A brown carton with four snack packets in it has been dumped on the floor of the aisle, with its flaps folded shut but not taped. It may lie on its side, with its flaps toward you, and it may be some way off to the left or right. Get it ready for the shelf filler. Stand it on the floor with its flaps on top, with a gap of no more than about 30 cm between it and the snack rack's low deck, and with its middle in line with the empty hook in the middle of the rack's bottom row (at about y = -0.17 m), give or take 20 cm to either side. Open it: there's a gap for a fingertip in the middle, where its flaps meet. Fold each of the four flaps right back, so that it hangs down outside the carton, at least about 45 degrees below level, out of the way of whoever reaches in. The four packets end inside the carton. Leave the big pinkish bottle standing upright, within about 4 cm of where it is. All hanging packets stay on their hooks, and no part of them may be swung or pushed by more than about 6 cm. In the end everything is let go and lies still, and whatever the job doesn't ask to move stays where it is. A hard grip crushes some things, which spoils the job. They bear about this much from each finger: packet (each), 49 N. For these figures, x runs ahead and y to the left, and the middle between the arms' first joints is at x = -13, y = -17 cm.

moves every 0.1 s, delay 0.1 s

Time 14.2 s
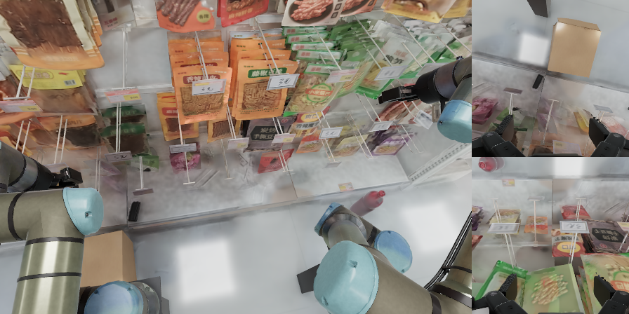C559 R627643385490588547402499481088 L404677318496598518408503461087

L495535484484486485500
L495543478480481479500
L496547474479476474500
L497549471478471469500
L498547471479466465500
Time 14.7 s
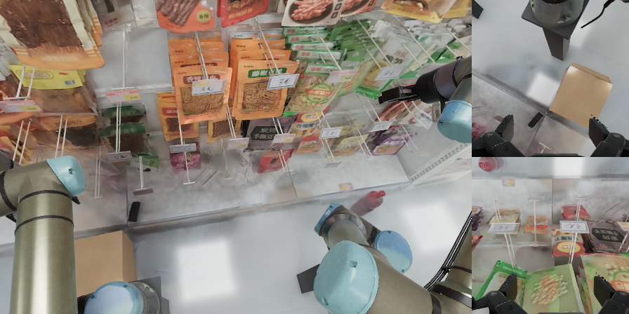C559 R627643385490588547402499481088 L403694309525597493425515436087

L498544473480462462500
L497539477483459461500
L494535481486457461500
L489531484489456461500
L484528487491457463500
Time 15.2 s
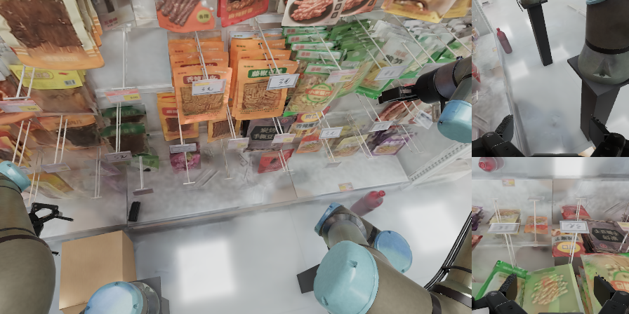C559 R627643385490588547402499481088 L401713298578563504489519402087

L480526489493460467500
L479523490495464471500
L479521491496469476500
L483516492498476482500
L489511495498485489500
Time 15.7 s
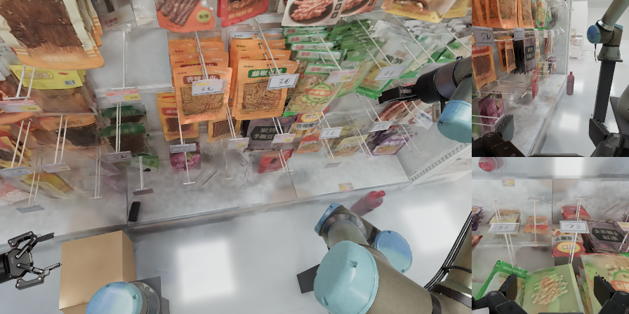C559 R627643385490588547402499481088 L392724293584525549550500413087

L495505498500494495500
L499502500
hold
hold
hold
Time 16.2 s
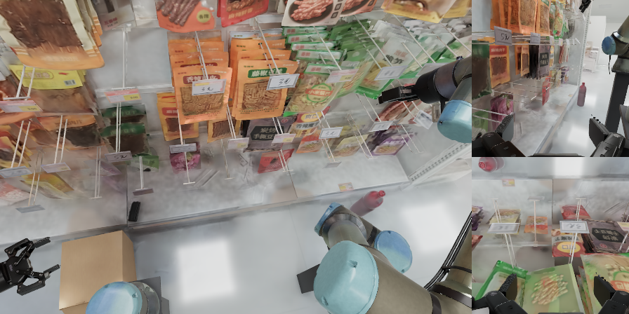C559 R627643385490588547402499481088 L390726292581519556558496418087

L497502501
L488508502500501501500
L474517504499502502500
L461528507499503502500
L450540508499504502500
L443552509500504503500
L437565509500505504500
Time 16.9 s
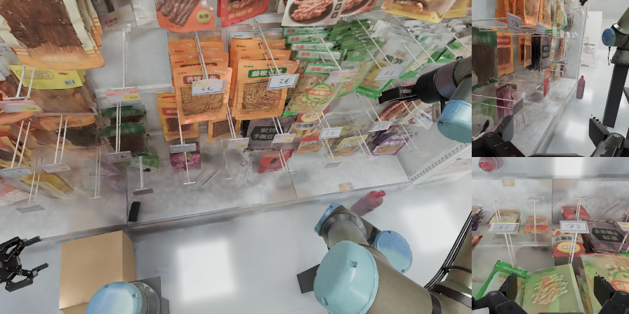C559 R627643385490588547402499481088 L375737295582522552554497416087

L435578509499506504500
L437591507499506504500
L442602505499507504500
L448612502499507504500
L457619498499507505500
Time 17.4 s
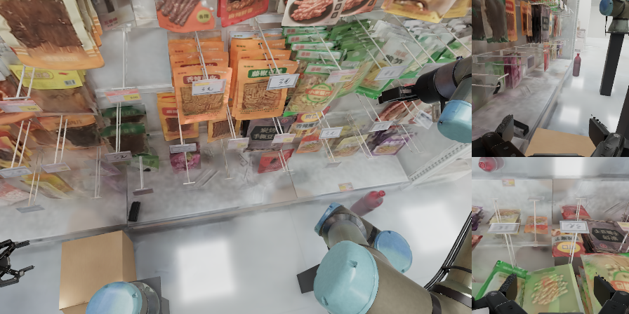C559 R627643385490588547402499481088 L347776298585528544546499411087

L468623495499506505500
L478624492499506505500
L488621489498506504500
L498615487498506504500
L506606485499506504500
